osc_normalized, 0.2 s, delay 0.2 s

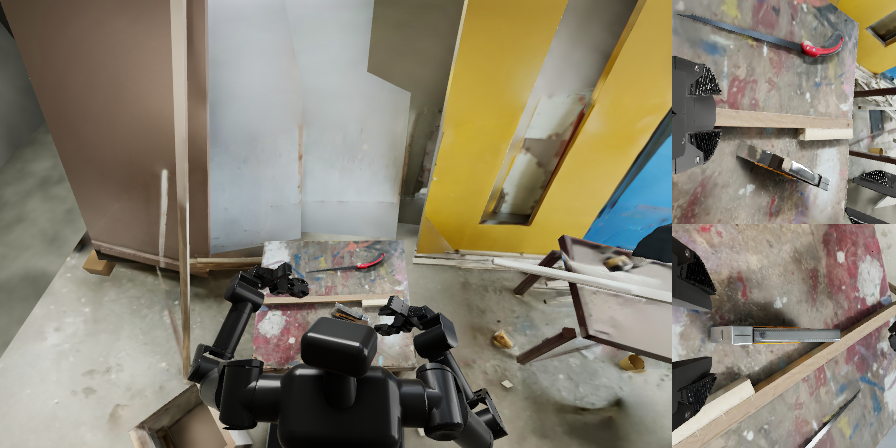R 337 -147 110, 20 60 -77, 95 -32 0, 43. L 448 148 120, 11 -72 -69, -99 -16 0, 0. Camera -99 10 1441, 55 2 -83, 4 -100 1

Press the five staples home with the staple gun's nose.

done
